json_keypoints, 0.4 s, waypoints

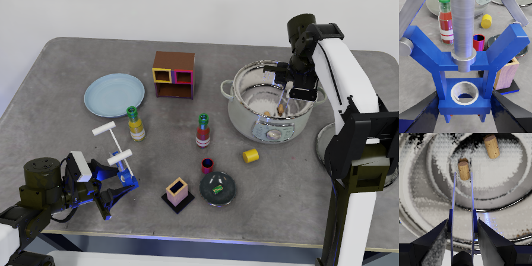R 512 -264 160, 39 -7 -92, 16 99 -1, 29. L 223 154 104, 52 -74 -42, -81 -58 1, 46. Camera -78 -30 726, 58 2 -81, 5 -100 1
{"right": {"points": [465.0, -255.0, 270.1, 508.0, -287.5, 160.2, 516.0, -239.6, 159.9]}, "left": {"points": [160.6, 243.2, 153.9, 196.7, 135.2, 103.8, 250.3, 173.4, 103.3]}}

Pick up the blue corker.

{"right": {"points": [465.5, -253.6, 257.6, 509.0, -285.3, 147.8, 517.3, -239.7, 147.7]}, "left": {"points": [159.8, 243.3, 153.7, 214.6, 148.6, 103.5, 230.9, 160.2, 103.3]}}
